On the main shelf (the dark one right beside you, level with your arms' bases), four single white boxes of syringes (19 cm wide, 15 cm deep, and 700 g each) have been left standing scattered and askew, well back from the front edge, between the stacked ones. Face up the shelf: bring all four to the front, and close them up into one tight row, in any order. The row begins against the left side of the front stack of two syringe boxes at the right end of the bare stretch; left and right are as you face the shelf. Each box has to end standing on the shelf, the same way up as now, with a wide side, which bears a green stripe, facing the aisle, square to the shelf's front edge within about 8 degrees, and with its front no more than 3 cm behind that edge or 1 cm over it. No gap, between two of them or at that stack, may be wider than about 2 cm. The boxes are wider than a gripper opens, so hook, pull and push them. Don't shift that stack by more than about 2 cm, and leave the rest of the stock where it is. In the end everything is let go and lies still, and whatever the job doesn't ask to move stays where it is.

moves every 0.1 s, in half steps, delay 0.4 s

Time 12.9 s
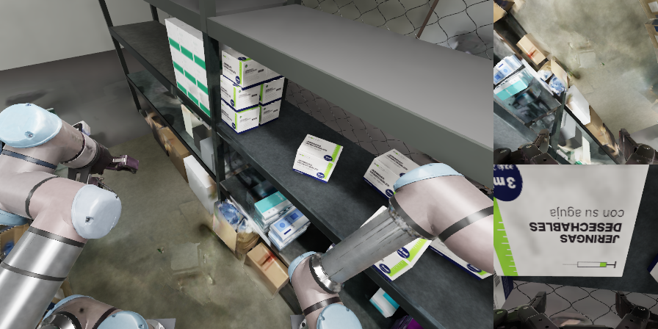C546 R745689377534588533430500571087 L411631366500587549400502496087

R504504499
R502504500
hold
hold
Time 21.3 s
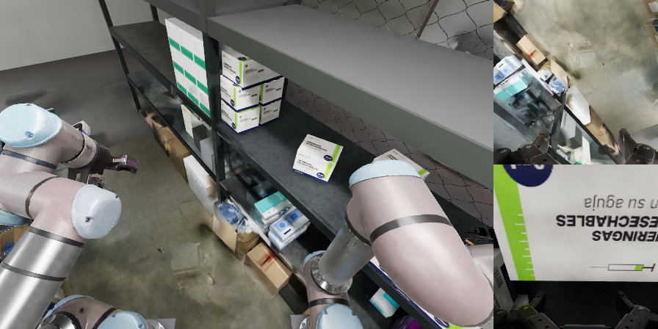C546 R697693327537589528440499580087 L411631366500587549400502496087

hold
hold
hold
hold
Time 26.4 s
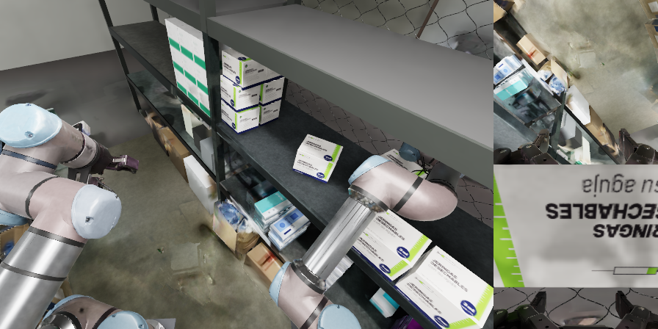C546 R717701456541588523452500587087 L411631366500587549400502496087

hold
hold
hold
hold
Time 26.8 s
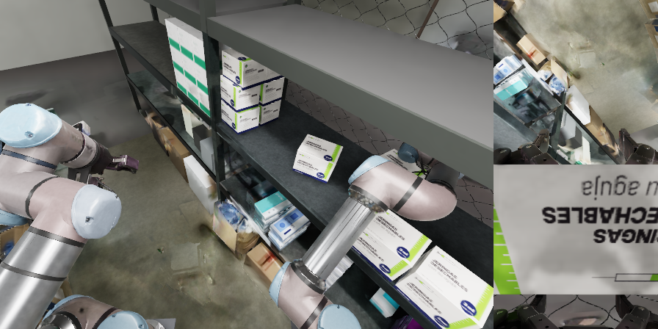C546 R717702456541588523451500587087 L411631366500587549400502496087

hold
R493498495
R486498493500498498500
R479496486
R471490480500500498500
R466490477500502498500
R463492473
R460494474
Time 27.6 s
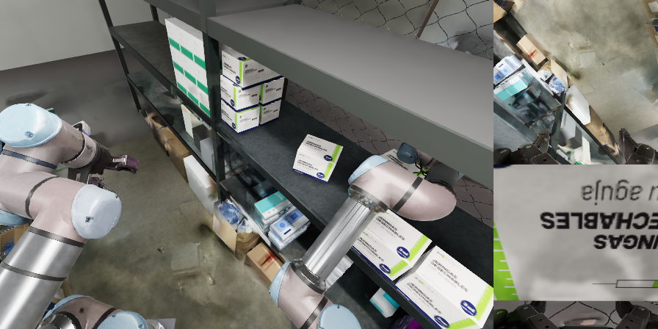C546 R716703456541589523451500587087 L411631366500587549400502496087

R458496474
R456496475
R454498475
R454498475
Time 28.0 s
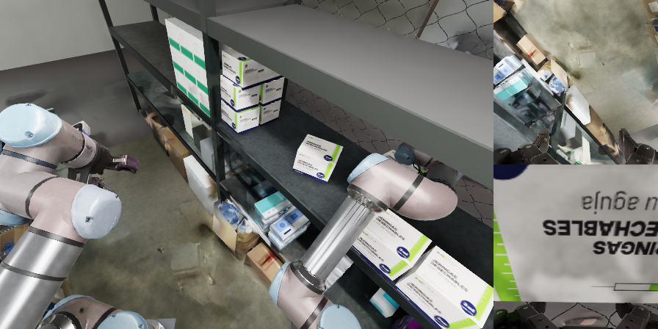C546 R712702453541588522452500588087 L411631366500587549400502496087

R454498477
R454498477
R454496477
R454496477
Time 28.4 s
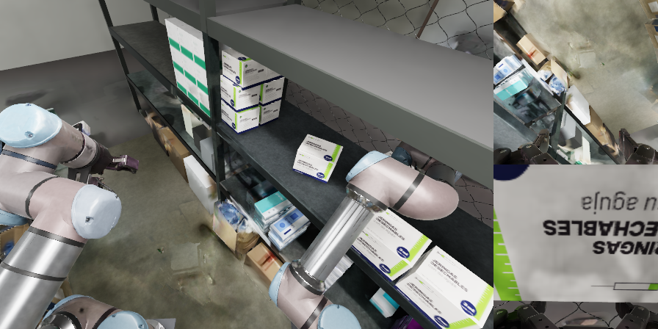C546 R707702450541588522452500588087 L411631366500587549400502496087

R454496475
R454496475
R456496477
R456496477
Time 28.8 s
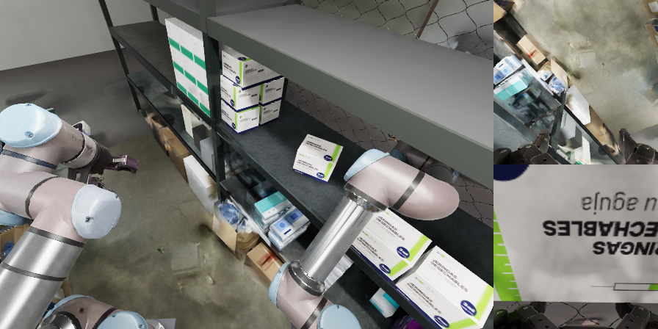C546 R702702447541588522452501588087 L411631366500587549400502496087

R454498477
R454498477
R454498477
R454498475
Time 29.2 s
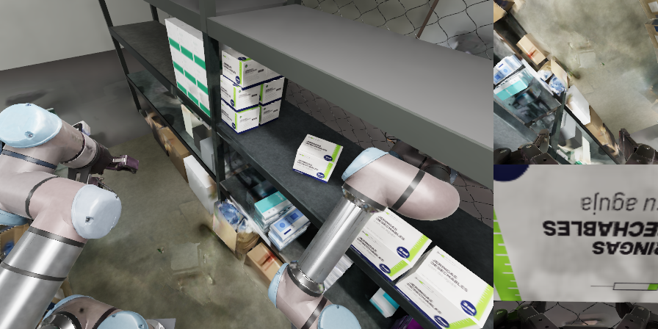C546 R697702444541588522452500588087 L411631366500587549400502496087

R454498475
R454498475
R454498475
R454498477
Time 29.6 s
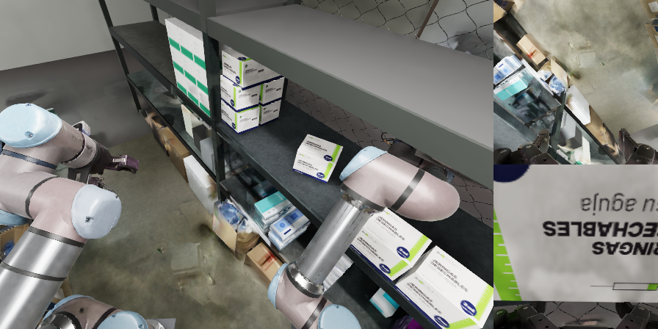C546 R691702442541588522452500588087 L411631366500587549400502496087

R454498477
R454498477
R454498477
R454498477
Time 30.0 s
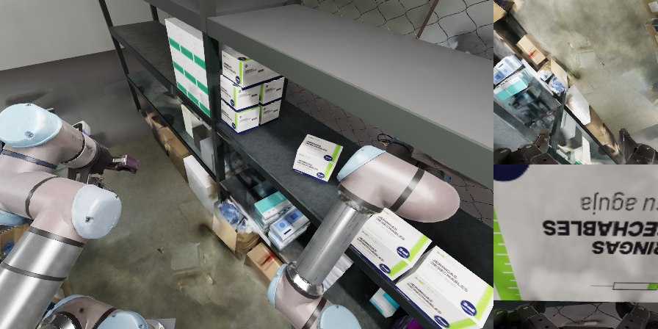C546 R686702439541588522452501588087 L411631366500587549400502496087

R454498475
R454498475
R454498475
R454498475
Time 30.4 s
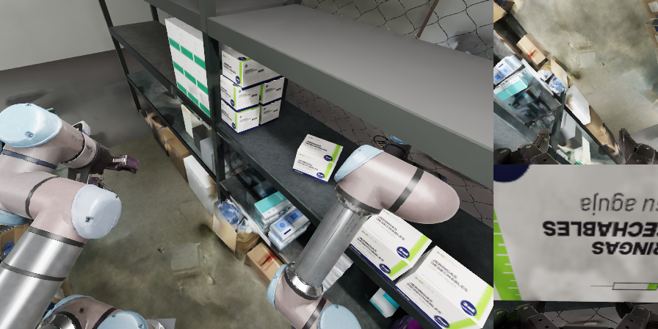C546 R681702436542588522452500588088 L411631366500587549400502496087

R454500475
R454500477
R454500477
R454500477
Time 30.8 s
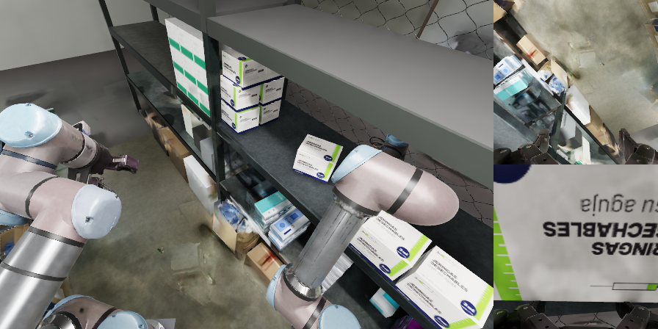C546 R676702433542588522452500588088 L411631366500587549400502496087

R454500475
R454500475
R454500475
R453498480
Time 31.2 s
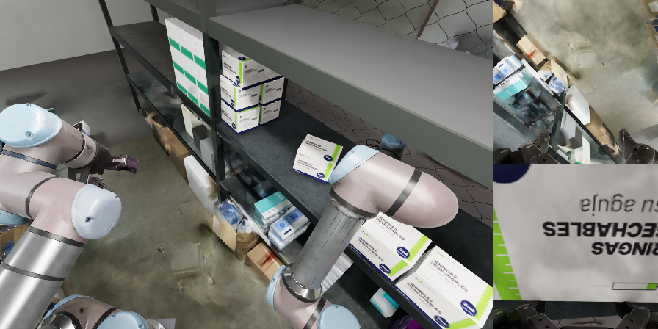C546 R670702431542588522452500588088 L411631366500587549400502496087

R453498482500498500500
R451498484500494500500
R452498486500492500500
R450500488500490500500
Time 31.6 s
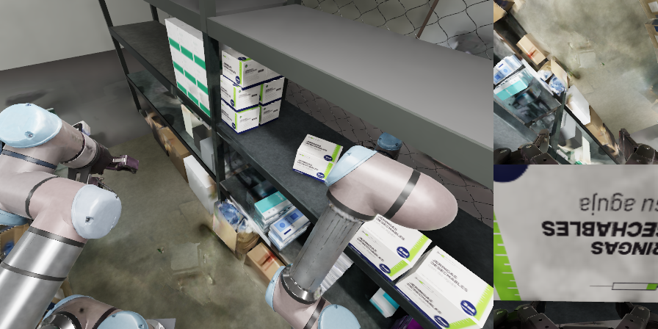C546 R665702428542588522452501588088 L411631366500587549400502496087

R449500491500488500500
R447500491500486500500
R447500491500486500500
R449498491500486500500
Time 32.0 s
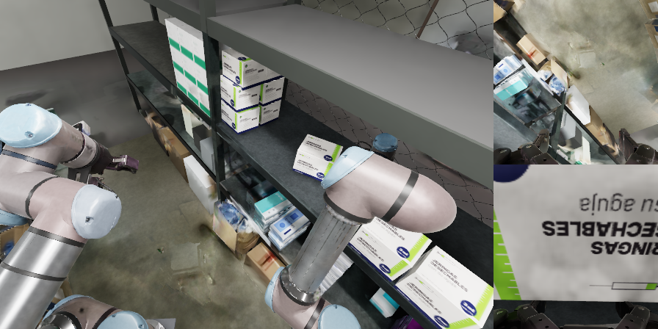C546 R660702426541588523450501587088 L411631366500587549400502496087

R448498489500486500500
R448498489500486500500
R450498488500486500500
R451498484500490500500
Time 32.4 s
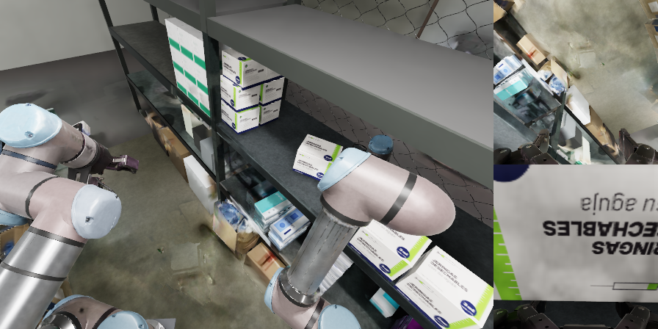C546 R654702425540588525446501584087 L411631366500587549400502496087

R455498479500492502500
R456498475
R457498472
R457498472
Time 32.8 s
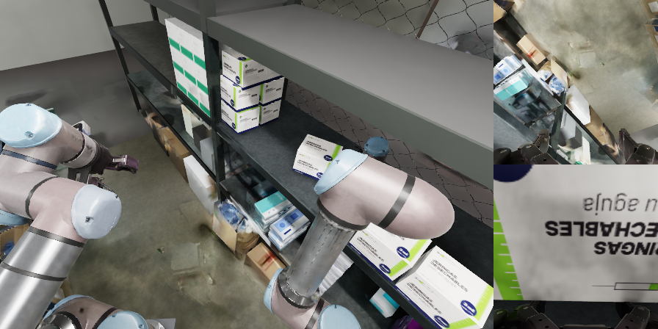C546 R648702423539588527441501581087 L411631366500587549400502496087

R457500470
R457500470
R459500470
R459498470
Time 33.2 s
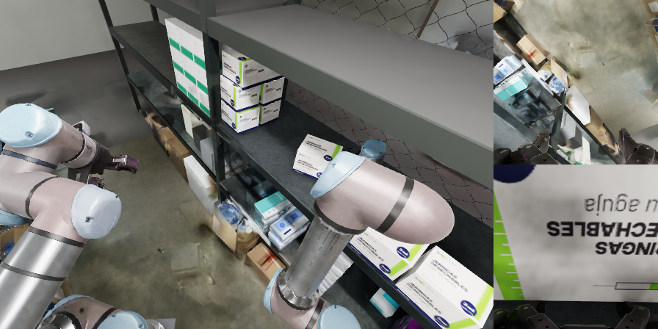C546 R643702420538588528440500580087 L411631366500587549400502496087

R459498470
R459500470
R461500470
R468500476
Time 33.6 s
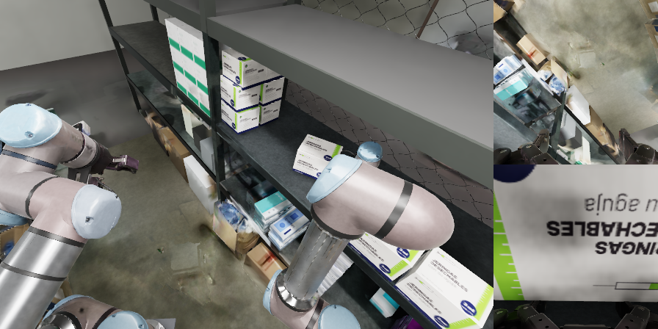C546 R638702417537588528440500580087 L411631366500587549400502496087

R478454484
R488410492
R495412497
R500424500
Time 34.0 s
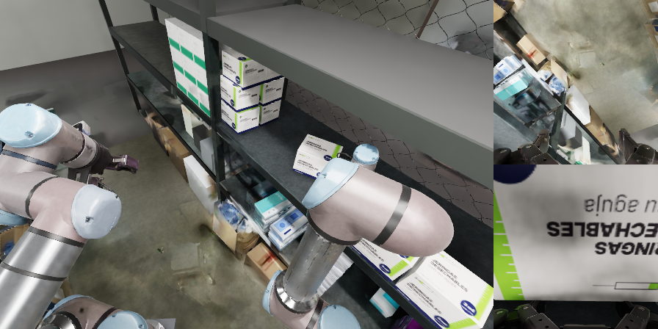C546 R634701414537588528440500580088 L411631366500587549400502496087

R502450502
R502472500
R502484502
R502490502
